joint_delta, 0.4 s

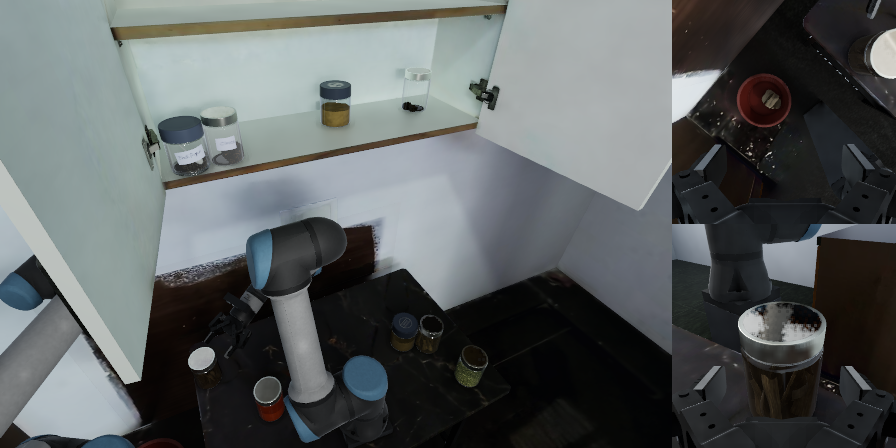R joints -173 -66 119 -89 -36 -150, 310 72 96, -57 75 -34, 79 61 0, 85. L joints -204 -116 115 -89 -90 17, 334 303 320, -1 0 -100, -66 -75 0, 85. Camera -432 -77 1099, 75 -26 -61, -32 -95 0

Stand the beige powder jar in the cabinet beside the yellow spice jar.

R524510518454519525501
